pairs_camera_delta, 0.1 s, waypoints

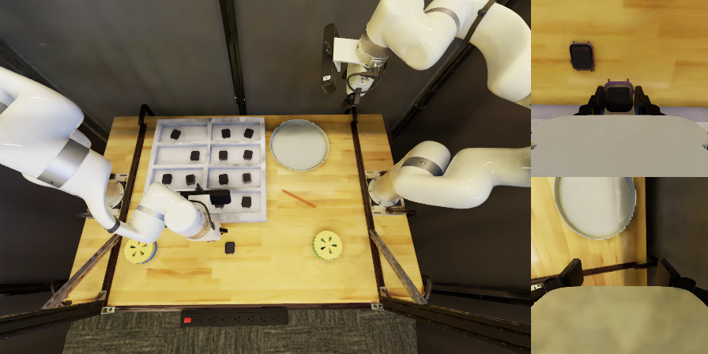R 246 -257 710, -1 20 98, 10 -97 20, 89. L -189 198 799, 1 38 92, -100 4 -1, 38. Camera 886, 0 -37 -93

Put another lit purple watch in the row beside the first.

L: position x=+1 y=+42 z=+2 rotation rx=+0.5 ry=+0.0 rz=+1.0 grip=-11
